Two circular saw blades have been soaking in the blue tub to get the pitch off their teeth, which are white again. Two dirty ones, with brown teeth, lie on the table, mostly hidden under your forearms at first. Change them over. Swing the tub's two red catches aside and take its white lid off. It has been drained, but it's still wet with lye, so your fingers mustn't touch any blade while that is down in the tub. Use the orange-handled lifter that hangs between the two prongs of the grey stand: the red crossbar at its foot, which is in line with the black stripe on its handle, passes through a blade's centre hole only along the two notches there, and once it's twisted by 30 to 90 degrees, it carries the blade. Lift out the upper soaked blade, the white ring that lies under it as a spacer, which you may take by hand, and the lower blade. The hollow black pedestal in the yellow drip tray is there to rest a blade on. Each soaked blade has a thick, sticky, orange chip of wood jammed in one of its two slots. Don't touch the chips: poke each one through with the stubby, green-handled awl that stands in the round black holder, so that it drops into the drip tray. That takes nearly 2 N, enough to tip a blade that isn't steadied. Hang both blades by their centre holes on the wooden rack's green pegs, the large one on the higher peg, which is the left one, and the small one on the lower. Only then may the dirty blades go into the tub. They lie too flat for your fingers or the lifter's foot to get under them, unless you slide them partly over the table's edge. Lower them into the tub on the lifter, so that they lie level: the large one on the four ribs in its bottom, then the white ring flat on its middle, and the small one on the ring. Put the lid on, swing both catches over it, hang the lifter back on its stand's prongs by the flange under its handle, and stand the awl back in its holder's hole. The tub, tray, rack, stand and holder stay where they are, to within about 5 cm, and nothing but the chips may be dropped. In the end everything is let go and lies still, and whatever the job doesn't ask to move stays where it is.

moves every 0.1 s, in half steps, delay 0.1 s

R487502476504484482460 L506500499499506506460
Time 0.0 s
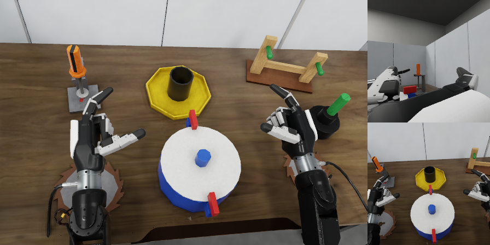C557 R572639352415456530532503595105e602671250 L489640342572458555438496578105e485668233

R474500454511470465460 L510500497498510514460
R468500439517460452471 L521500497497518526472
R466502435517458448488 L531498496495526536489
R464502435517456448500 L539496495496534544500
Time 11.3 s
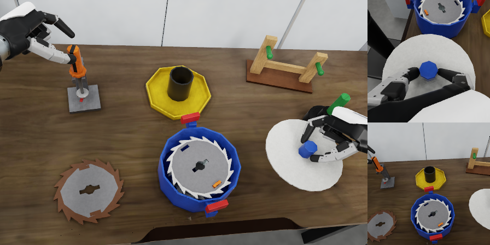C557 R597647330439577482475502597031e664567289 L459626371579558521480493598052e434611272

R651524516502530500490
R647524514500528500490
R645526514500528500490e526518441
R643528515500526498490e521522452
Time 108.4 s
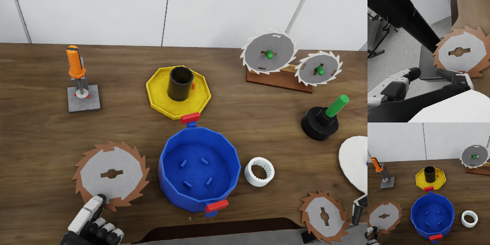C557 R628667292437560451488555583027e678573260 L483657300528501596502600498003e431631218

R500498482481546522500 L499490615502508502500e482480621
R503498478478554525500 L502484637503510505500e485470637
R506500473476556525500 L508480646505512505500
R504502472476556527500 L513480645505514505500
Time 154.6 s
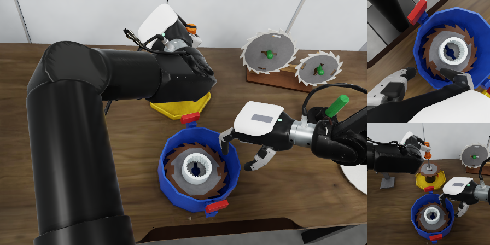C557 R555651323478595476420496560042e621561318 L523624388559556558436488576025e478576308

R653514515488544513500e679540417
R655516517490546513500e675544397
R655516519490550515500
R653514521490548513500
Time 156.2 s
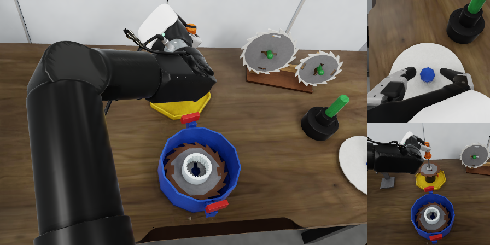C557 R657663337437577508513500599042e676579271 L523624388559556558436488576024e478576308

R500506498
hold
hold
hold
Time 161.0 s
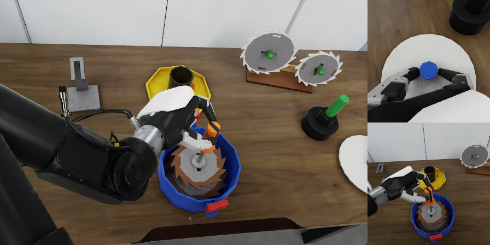C557 R657672337437577507513501599031e678591267 L533626324582557498510489599024e452565292

Re504508488 L500522498e494530503
Re504510486 L500522498e492532503
L500514498
L498508500
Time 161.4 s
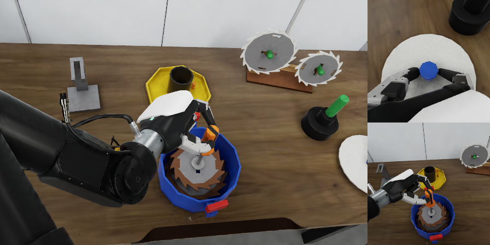C557 R656672337436577508514501599031e678592265 L533629324582557499510488599024e451569293

L498508498
L498508498
L498508498498514502490
L498508498498530502490
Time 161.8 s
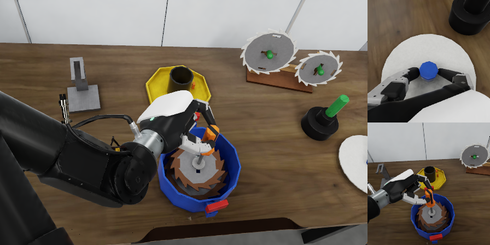C557 R656672337436577508514501599031e678592265 L534629324583556497512488599024e450569293

L494506501498540502490
L487506506498542502490
L487506508497542504490
L489506509499544504490
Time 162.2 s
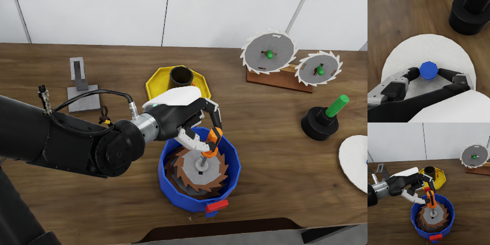C557 R656672337436577508514501599031e678593265 L535629323579556473540488591024e447568290

Re502510488 L491506507502546502490e490532501
Re502510488 L493504509502546502490e493548505
L495504509498544500490
L497504510500544500490
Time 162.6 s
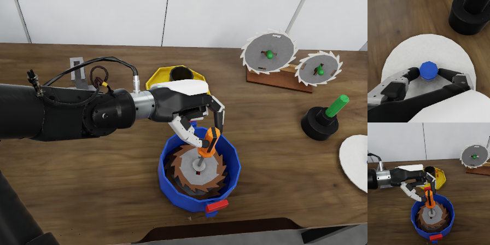C557 R657672337437577508514501599031e678593264 L534629323564557449568489573024e446574290

L499504508500542500490
L501500508499538496490e514664504
L501502508499520494490e514614502
L503500506497504492490
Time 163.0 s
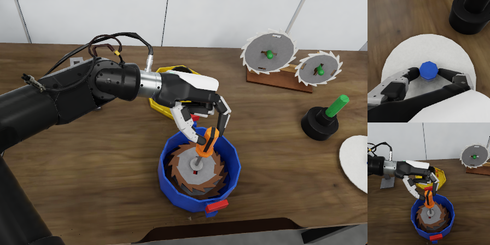C557 R657672337436577508514501599031e679593264 L533629323546559434586490550024e447593292

hold
L500504500
L498504500
L498504500
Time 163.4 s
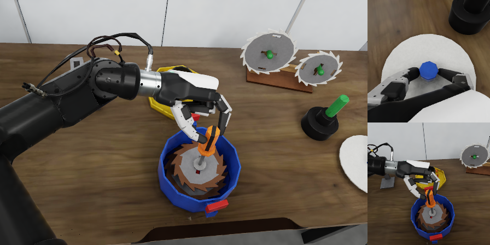C557 R657672337437577508514501599031e679593263 L534629324547557433586488550024e448599292

L498504498
hold
L500496500
L502490500
L504486501
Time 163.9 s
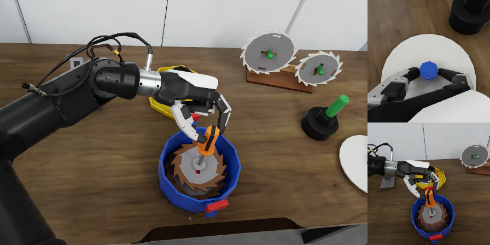C557 R657672337437577508514501599031e679593263 L533629324547557433586488550024e448599292

L504486501500502502490e506522499
L506482503e506530499
L510476503
L510474501
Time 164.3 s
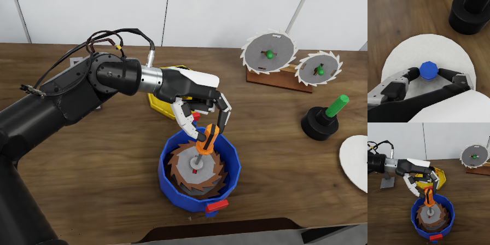C557 R657672337437577508514501599031e679593263 L533628324545558432586491550024e448602292

L506472499
L504468499e502512498
L505462497e504514501
L506468501
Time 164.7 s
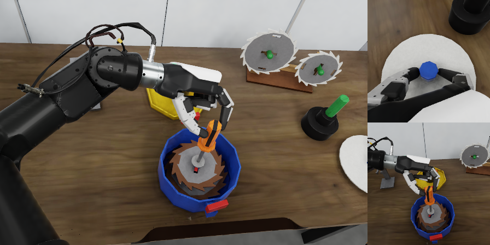C557 R657672337437577508514501599031e679593263 L534625325545557432586492550024e449602292

L506486497
L505494497
L505496497
L505494497
L505494497
L502496498
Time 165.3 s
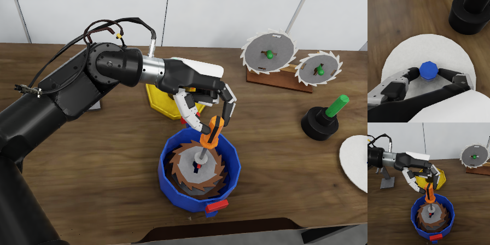C557 R657672337437577508514501599031e679593263 L534622325546557432586490550024e449603292

hold
hold
R500488500 L487494506500494500490
R500476500 L474488511500486500490
R498460500 L444480525502472500490
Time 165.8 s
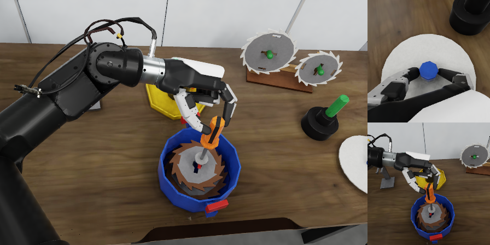C557 R656672337436577507513502599031e679593263 L534621324546557432586490550024e449603292

R502448502 L420474538502460500490e441494444
R469442502502494500490 L393470548500446500490e429492426
R438442498502490500490 L378470552500438498490
R394446494502482502490 L367480555500434500490
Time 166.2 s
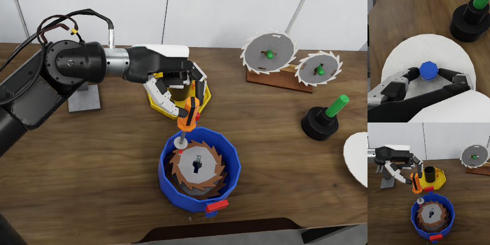C557 R653664336437578505512503599031e679587261 L519616332564557449568490573024e438601281

R368448490502478502490 L366490552500434500490
R354452490501476504490e499504504 L368506551500436500490
R350456488501476504490e498518514 L370520549500436500490
R352460488503476505490 L376542548498440502490
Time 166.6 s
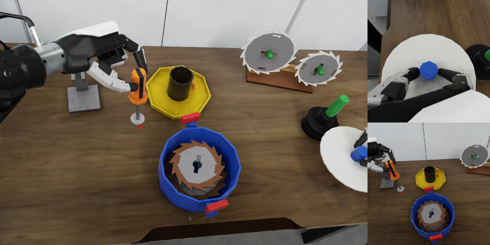C557 R630655334437578497499503600031e679584262 L494614344580557482530489595024e427598266

R347464483501474504490 L385558545498444502490
R347462485502474502490 L395564548498448500490
R346458487503474505490 L400564551498452500490
R344458487503472505490 L422546552500466500490
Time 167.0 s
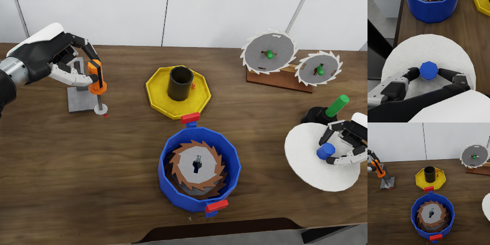C557 R607651331438578489487504599031e677590268 L475622352581557509497489599024e424601259

R348458489504472501490 L446530553500478500490e511504524
R342456491505470497490 L473512535500490498490e507490521
R326450488507468495490 L492500517
R312448485507464495490 L499494506
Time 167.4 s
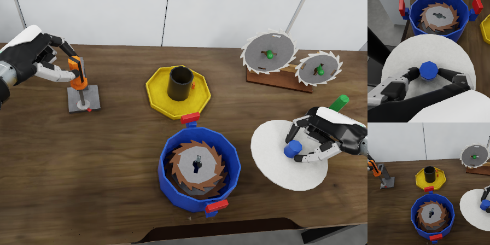C557 R581646329437574479474504596031e664582292 L463630361579558522480490597024e426603261

R315450481509462493490 L499494504
R337458482511464495490e335436599 L497494504
R360472487506474499490 L498496502e498482502
R386494493504480501490 L500496502e496480501
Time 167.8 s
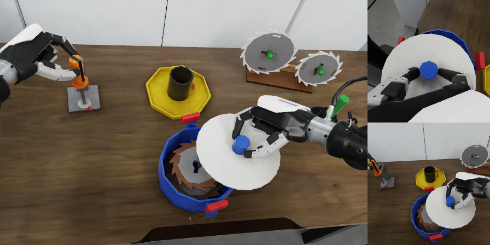C557 R549639325444576468454503588031e635571316 L464629362579557522480490598024e426602261

R404508495504484501490
R446530499502492500490e424502524
R475544503e445508517
R499536504
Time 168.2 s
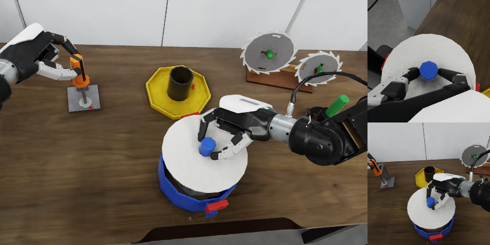C557 R533640323446576464446501584031e619571322 L464629362579557522481490598024e426601262

R503516506
R499502504
R499498506
R499498504
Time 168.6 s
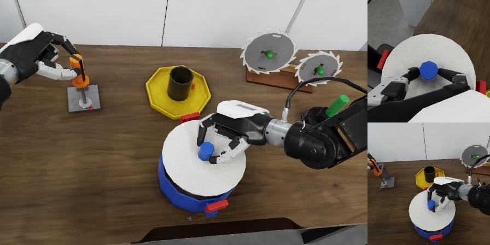C557 R534645323447577463446503584031e616572323 L464629362579557522481490598024e426600262

R499498504
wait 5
R500508498 L494498503500496500490
R501516496 L489494509502494500490
R501526496e475502505 L485496518502494500490
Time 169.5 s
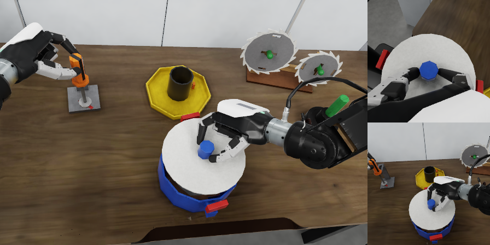C557 R534645324446577465446501584031e616572324 L463629362579557523480489597024e426600262

R503532496e467500506 L484498528
R503534496 L485502538
R502528500 L490506543e521496541
R500526500 L493516537e519498537
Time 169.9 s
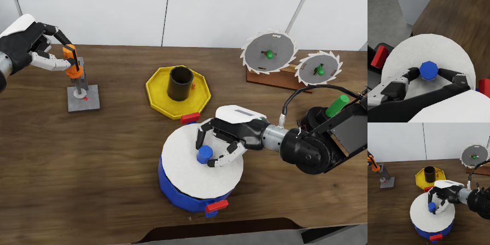C557 R534650324446576464447502585031e612573325 L460628367578557526476488596024e427600265

R500524498e473502504 L496520528
R501518496e471492502 L498528514
R503510496 L501530504
L502522498
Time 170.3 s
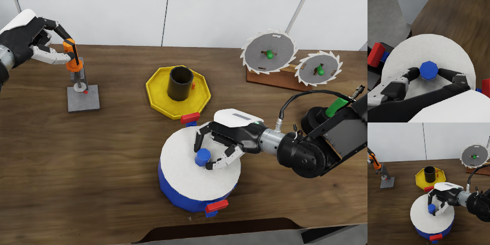C557 R534654324446576464446501584031e609575325 L458630373578556527476487596024e430601270

L503514496
L500510498
L500508498
L500508498
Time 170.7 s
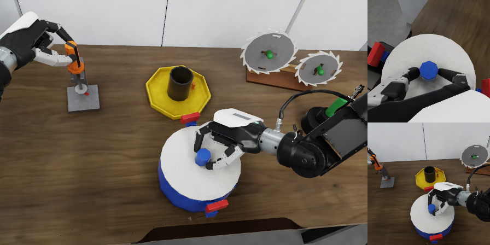C557 R534654324446576465446501584031e608574325 L459632373578556527477487596024e430602271

L501508496
L500506498
L500504498
hold
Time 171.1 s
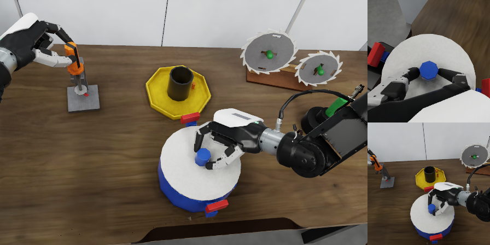C557 R534654324446576465446501584031e608574325 L459632373578557526477488596024e430602271

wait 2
R500502500498500500523 L500500500500498500531
R502502500498500500523 L500500500500498500531
R500502500500500500519 L500500500500498500521
R500500502500500500506 L498500500500498500506
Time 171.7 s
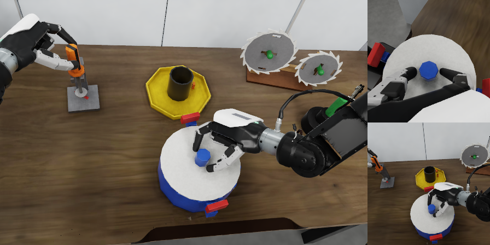C557 R534654324446576464446502584041e608574325 L459633372578557526477488597042e430602270

hold
hold
hold
hold
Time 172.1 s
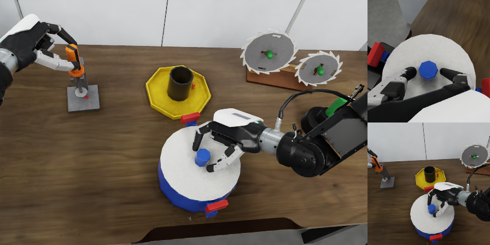C557 R534654324446576464447502584042e608574325 L459633372578557526476488596043e430602270

hold
R500474500 L500476500
R500450500 L500450500
R503434490502494500500 L502426500
R508432483502488498500 L508408501502504502500
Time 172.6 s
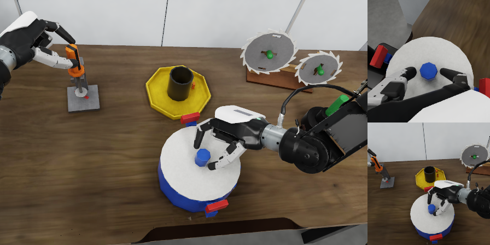C557 R534649324447577464446503584042e609569324 L458629372578557527475489596043e430599270

R527454449501470492500e520430474 L532422490497508506500
R545472423501454490500e528440474 L551438483495510507500
R562492399498446484500 L587476467490516513500
R571500395496442481500 L611506457486520516500
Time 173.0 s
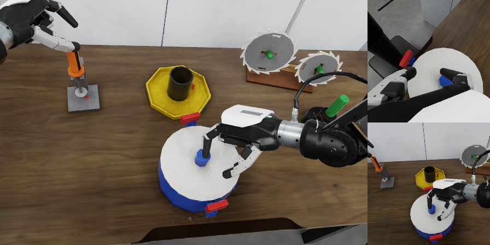C557 R539641312461579453427505568042e613558320 L464616370576561523478491597043e429591270

R567508394494442481500e540488485 L630532447483524518500e515452524
R562512401496446483500e537504493 L637542446483526518500e527416540
R539526435497466490500 L635546446483526524500
R522542459497482494500 L628544447484524526500
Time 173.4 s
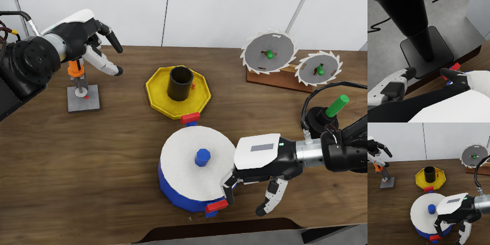C557 R552643292491581442408516536042e619555318 L488624360572569505492501600044e432581275

R511532481498492498500 L628544451487526524500
R505516491e515526506 L628548449485526524500
Re520516501 L609564456487522520500e595454573
L592576464491520519500
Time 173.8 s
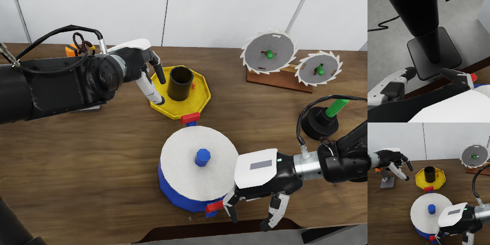C557 R554648288497580440406519529042e619560320 L511633351561578488504512599044e445568288

L558578476492512511500
L531576482493508505500
L509548491e524512519
L498522498e517496510
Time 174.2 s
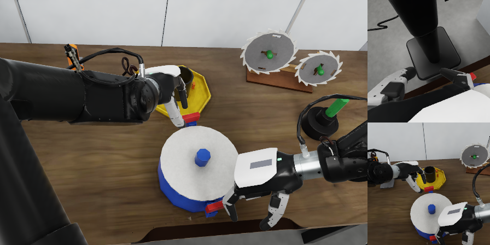C557 R554648288497580440406518529042e620561320 L522645347555581480512516598044e456569297

L499502504
L501494508
L501494506
L502494502
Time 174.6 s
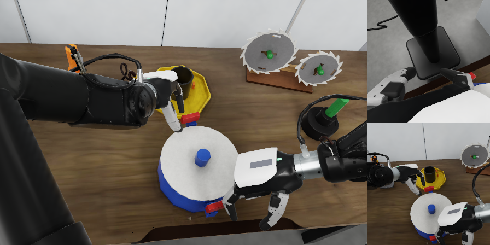C557 R554648288497580440406518529042e620561320 L520649346554582479511518598044e457569298

L502496502
hold
hold
hold
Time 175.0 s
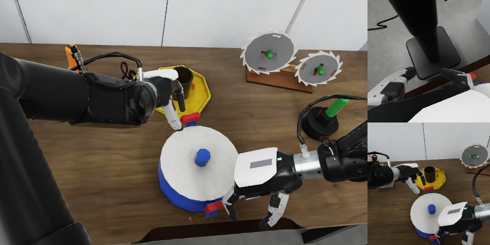C557 R554648288496580440406518529042e620561320 L521649347554581479512517598044e458569298

hold
R498514502 L502514502
R495528505 L504528503
R494526513 L507530495
R494516517 L506528485e522494513
R495506524 L505516476e525480509
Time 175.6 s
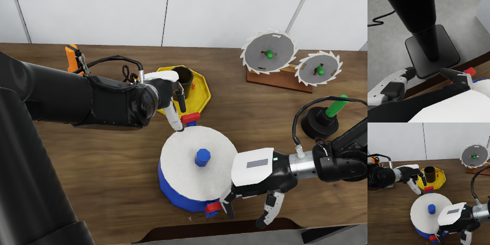C557 R553652291496580441406518530042e620564321 L522651347555581481511516598044e459570299

R497502526 L504508470
R492500529e512508498 L508502471
R488500531e512510500 L512502469e521478507
R482500528 L518502472e533474511
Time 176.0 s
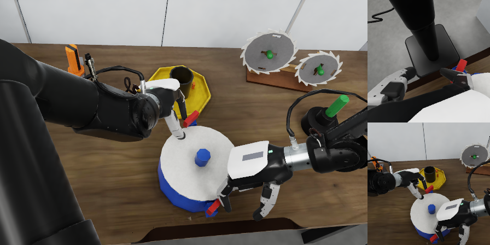C557 R552652294497580440406518529042e620565321 L523653343555581481510516598044e462568300

R479502523 L522502475
R486502514 L517500482
R492500501 L510502489e514492504
R498500498 L503502496e510494503
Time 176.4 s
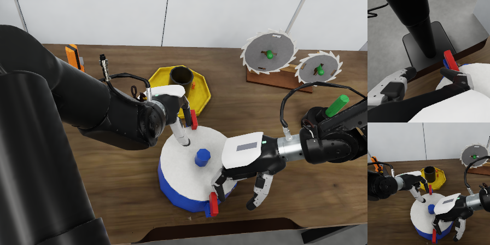C557 R550652299496581442406517530042e620566321 L525653340555581480511516598044e466565301

R498500498
R499500496
R499500496
hold
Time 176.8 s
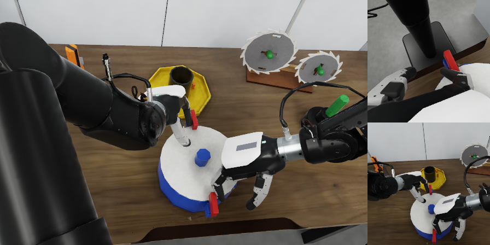C557 R550652299496581441406517530042e619566321 L526653340554581480511517598044e467565301

hold
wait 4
R508490501500500500514 L492490499500498500513
R516482502500500498514 L482482498502498500513
R514464504502500498509 L484460498502500500508
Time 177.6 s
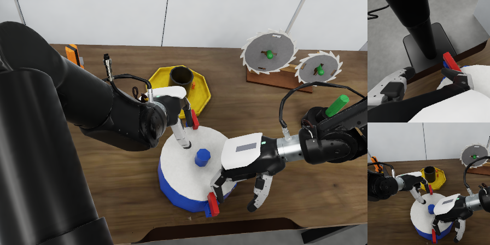C557 R550652298496580441406518529047e619566321 L526653339554581479512517598049e467564301

R507448505502502500505 L486442502e511432479
R519448521502506500500 L471446490e500430472
R533454537504510501500 L450456479502504502500
R564476567504522501500e586490459 L407484457498506502500
